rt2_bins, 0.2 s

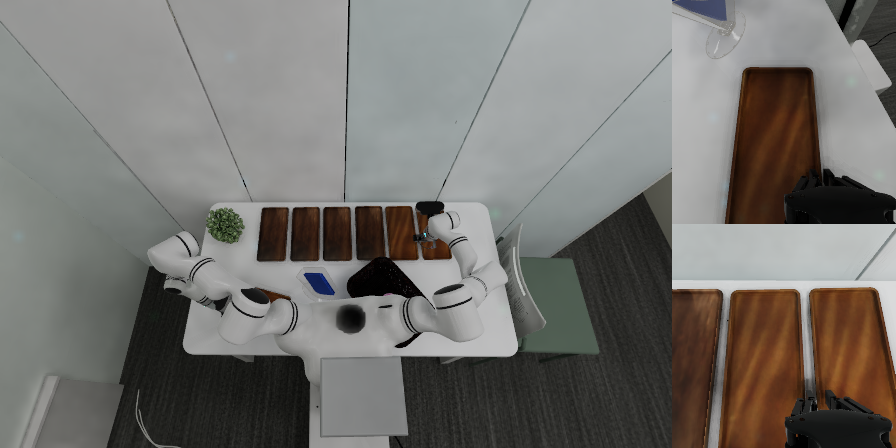R 398 -309 30, 27 1 -96, 1 -100 0, 14. L 117 399 17, -10 -33 -94, -96 28 0, 6. Camera -186 23 1305, 46 1 -89, -1 -100 -2

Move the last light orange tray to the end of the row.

0 122 137 148 128 128 143 183 129 128 128 128 128 128 255
